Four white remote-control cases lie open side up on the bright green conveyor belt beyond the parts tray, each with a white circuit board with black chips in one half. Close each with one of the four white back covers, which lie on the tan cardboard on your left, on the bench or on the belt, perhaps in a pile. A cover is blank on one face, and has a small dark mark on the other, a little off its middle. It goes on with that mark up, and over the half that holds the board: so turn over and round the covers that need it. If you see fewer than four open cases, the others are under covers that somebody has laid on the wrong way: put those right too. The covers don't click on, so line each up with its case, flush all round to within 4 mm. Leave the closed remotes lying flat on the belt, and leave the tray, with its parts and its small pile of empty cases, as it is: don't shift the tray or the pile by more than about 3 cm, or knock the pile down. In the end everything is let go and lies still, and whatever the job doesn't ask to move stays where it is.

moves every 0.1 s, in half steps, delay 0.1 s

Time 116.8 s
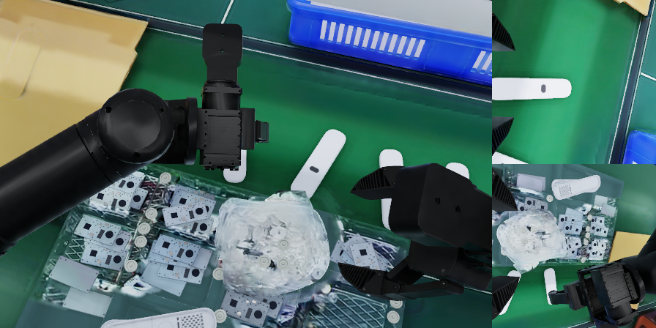C559 R523631308443574536521470593072e614565226 L489672367499585553600501499073e418625292

L500484494e485482504
hold
hold
hold
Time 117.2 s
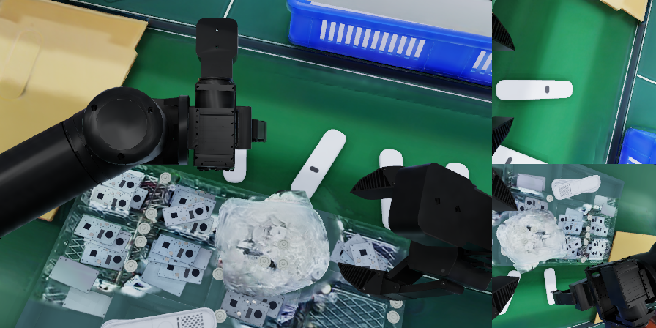C559 R523631308443574536521470593072e614565226 L488668365500585553600501499073e415622292

hold
hold
hold
hold
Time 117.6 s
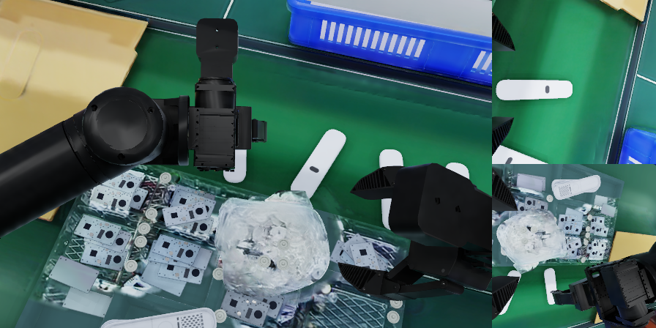C559 R523631308443574536521470593072e614565226 L488668365500585553600501499073e415622292

hold
hold
hold
hold
